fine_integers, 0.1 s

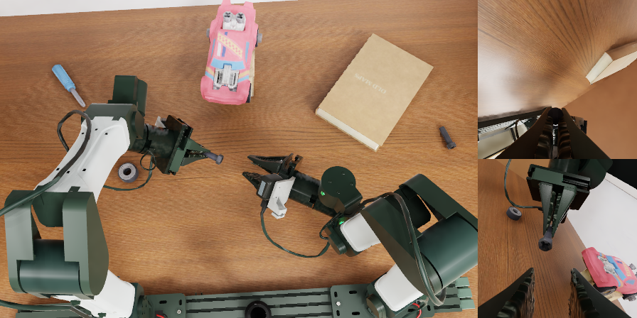R 266 1 130, 49 87 -11, 70 -32 64, 35. L 307 96 119, 1 -75 -66, 76 -42 49, 11. Camera 16 28 886, 33 -1 -94, -5 -100 -1
26635,81,13039,-13903,-16705,-19181,3522,30677,9628,11872,21188,9850,-4283,1088

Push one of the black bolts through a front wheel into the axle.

26656,80,13055,-13886,-16698,-19174,3604,31076,8365,12737,20682,9747,-4982,468
